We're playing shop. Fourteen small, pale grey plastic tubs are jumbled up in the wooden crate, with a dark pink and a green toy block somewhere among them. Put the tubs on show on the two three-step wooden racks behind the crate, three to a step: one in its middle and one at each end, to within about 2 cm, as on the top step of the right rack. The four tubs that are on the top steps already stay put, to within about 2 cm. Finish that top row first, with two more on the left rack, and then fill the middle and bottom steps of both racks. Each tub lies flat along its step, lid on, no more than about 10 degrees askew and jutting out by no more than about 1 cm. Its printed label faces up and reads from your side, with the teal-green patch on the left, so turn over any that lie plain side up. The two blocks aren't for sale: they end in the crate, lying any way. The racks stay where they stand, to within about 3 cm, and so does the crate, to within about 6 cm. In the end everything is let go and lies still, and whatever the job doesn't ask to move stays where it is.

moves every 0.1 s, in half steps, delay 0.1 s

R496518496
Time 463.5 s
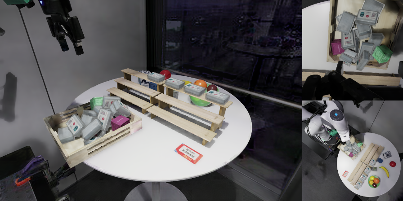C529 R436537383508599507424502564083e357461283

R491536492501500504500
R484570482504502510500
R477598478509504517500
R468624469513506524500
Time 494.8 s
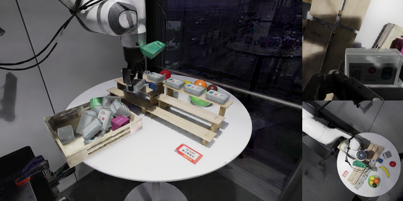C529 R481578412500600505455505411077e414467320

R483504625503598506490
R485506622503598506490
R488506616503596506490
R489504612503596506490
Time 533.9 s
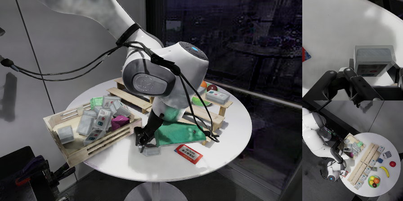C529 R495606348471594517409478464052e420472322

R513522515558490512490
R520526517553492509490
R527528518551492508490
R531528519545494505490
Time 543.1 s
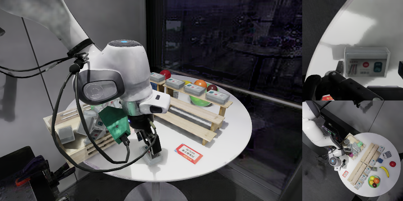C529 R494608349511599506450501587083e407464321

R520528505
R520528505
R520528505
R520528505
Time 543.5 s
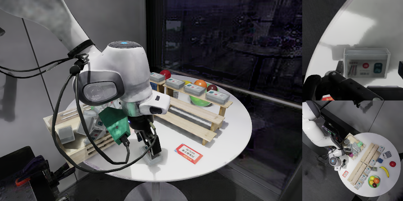C529 R494609349511599506450501587083e407464321

R520528505
R520528505
R520528505
R523528505
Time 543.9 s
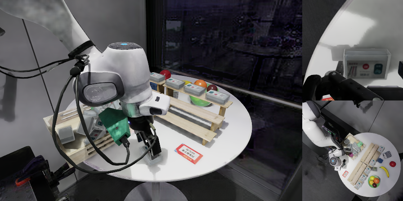C529 R494609349511599506450501587083e408465322

R523532505
R523536505
R521542507
R521546507
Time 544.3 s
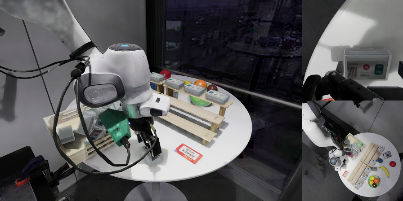C529 R494610349512599506450501587083e408465322

R521542507
R521536507
R520530505
R520526505
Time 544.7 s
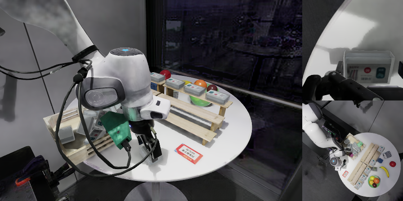C529 R495613350512599506450501587083e410467324

R517524503
R513520501
R507518501
R504512501
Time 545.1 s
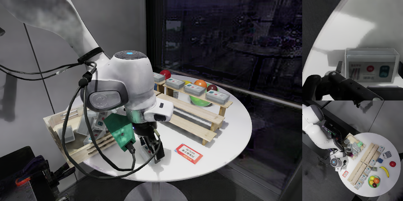C529 R497615350511599506449500586083e412468325

R503506500
R500498500
R499494499
R497492500
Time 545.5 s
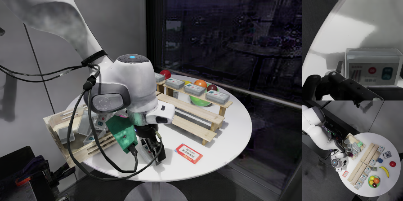C529 R497616350511599506449500586083e414469326

R496494499
R496494499
R496494499
R496494499
R496494499
R496494499
R496494499501498499460
R496494499501498499460
R494494500503500500460
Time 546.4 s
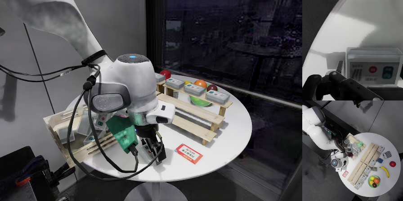C529 R498616350511599506449500586077e414469326

R493498499501500501460
R492498500500500500460
R493500499500500500460
R494500500
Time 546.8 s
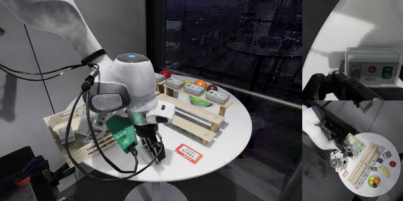C529 R497616350511599507449500586076e413469326

hold
hold
hold
R499482501
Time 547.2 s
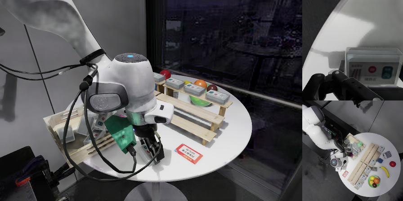C529 R497615350511599507449500586076e412468325

R493464502
R493422516499498501490
R491386527
R485354553499496504490
R483334575499494504490
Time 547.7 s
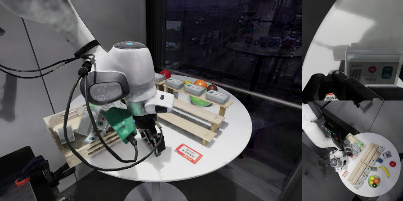C529 R497606352512599507447500585076e408465321

R482338599497492503490
R484352615496492501490
R488384633496492501490
R490412649493492502490
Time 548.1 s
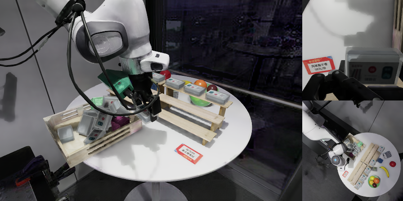C529 R493579370511599512442497581076e396459313

R493442657490490502490
R496462663487490502490
R503484661486490500490
R512500661486492500490
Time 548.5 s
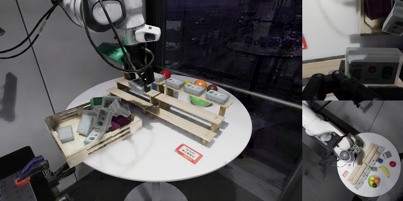C529 R487568394509599514435496576076e394460316

R516514657486494500490
R517520655487494499490
R516524651489496500490
R513524648489496500490
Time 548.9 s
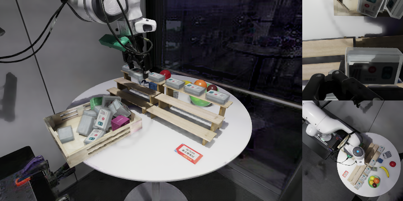C529 R485567413509599513431497572076e398463326

R510524640490496502490
R510522637490498502490
R508524630490498502490
R507526626493500502490
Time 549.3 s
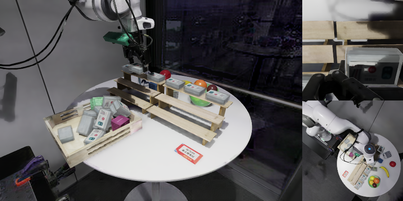C529 R484567433509599512427498569076e402469338

R506530620493500502490
R506532614493502502490
R506538606493502502490
R506540600493504502490
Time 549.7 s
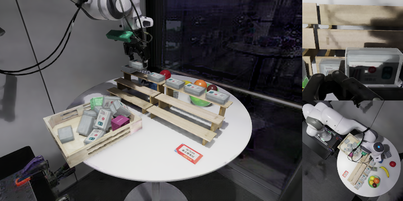C529 R483567448509599512425499567076e405476346

R510550588493504502490
R513558579493504502490
R515566565493504502490
R518568553494506503490
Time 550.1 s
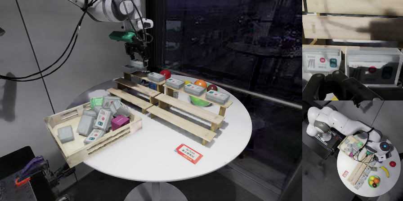C529 R483570456509599511425499566076e408483353

R515566542494506503490
R513562532494506503490
R507556521496506501490
R504552513496506501490
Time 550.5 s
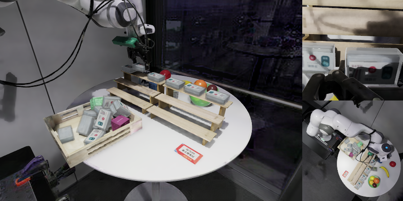C529 R485577461508599511425499566076e410488357

R504542510496506501490
R504536513497506500490
R504532513497506500490
R504532513497506500490
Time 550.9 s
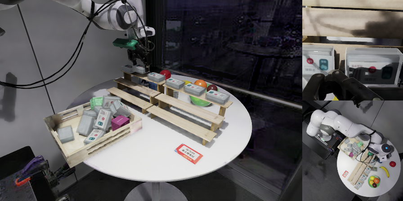C529 R485578461508599510425499566076e410490358

R504532513497506500490
R504532513497506500490
R506528514
R506520514
R506510511
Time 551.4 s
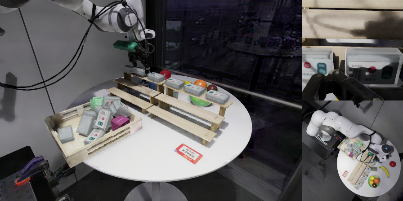C529 R485582461508599509426500567076e411491359

R503500506
R500494500
R497492494
R497492492
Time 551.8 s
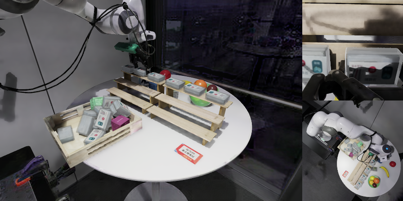C529 R486583463509599509426500568076e411494361

R496496490
R496498490
R496498493
R494496494
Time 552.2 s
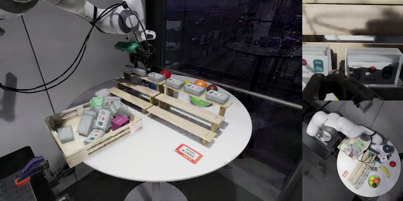C529 R486583463509599509427500568076e411494361

R496496496
R496496496
R496496496500500500514
R496498496500500500507
R496500496500500500507
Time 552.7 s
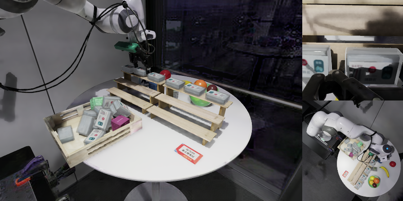C529 R486582463509599509427500568079e411493360

R496502496
R497502494
R499502496
hold
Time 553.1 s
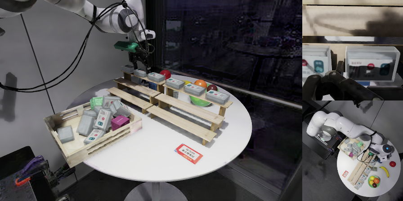C529 R485582462508599508427500568083e411493360

hold
hold
hold
hold
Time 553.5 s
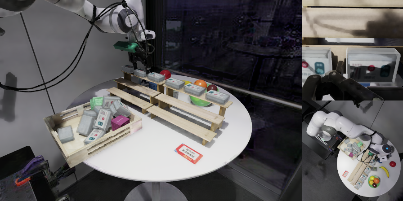C529 R485582462508599508427500568083e411492360

R501480501
R500460500
R494440489
R487430473500498500500
R475440437499494501500
R464456404497490503500
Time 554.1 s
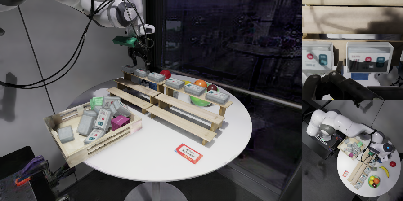C529 R485575461509599510427500568083e409488357

R448476361497482506500
R436490333500478506500
R426496315503474506500
R417498306506472506500
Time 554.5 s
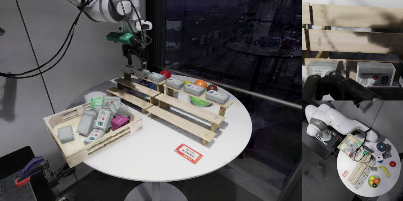C529 R478571442505599509422499563083e403474344

R413496308507470507500
R414492312509468505500
R419490316509470505500
R425486322510470504500
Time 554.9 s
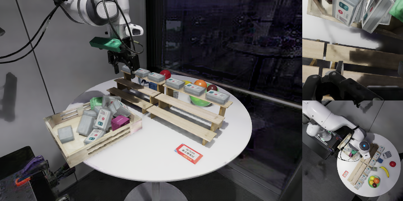C529 R466572414500600510415495552083e394462323

R430486333511474503500
R436484344511478500500
R448486372510482498500
R460488397508486497500
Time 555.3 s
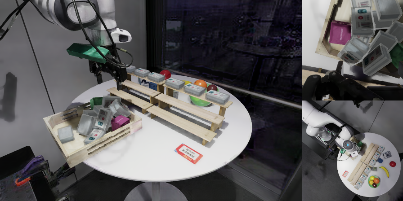C529 R457572392495599512411490544083e385457306

R479498438507490496500
R498508468504492493500
R513506490504494493500
R520500500501494493500
